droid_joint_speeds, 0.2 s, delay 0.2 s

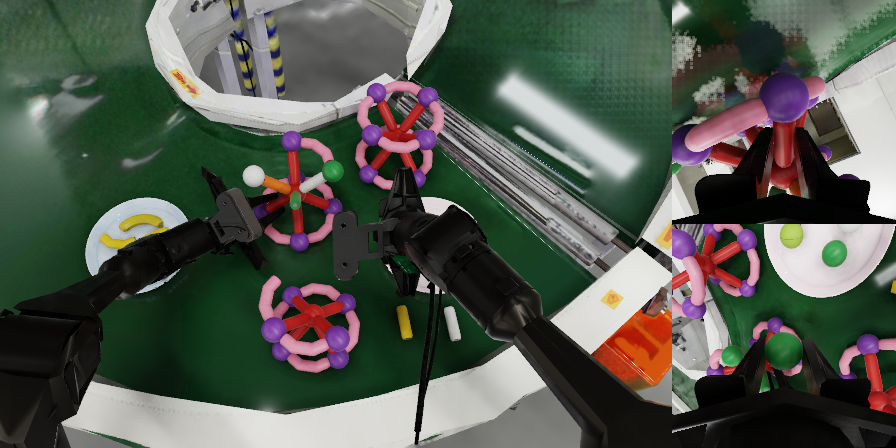R joints 30 92 -75 -9 48 -55, 371 -110 170, 52 13 -85, -85 2 -52, 33. L joints -12 125 -67 64 -45 -9, 485 59 48, 58 -73 -35, 80 42 44, 17. Camera 52 -24 838, 44 -2 -90, -6 -100 -1

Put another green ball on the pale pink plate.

[-0.44, 0.62, -0.47, -0.04, 0.26, 0.05, 0.80, 0.00, 0.00, 0.00, 0.00, 0.00, 0.00, 1.00]
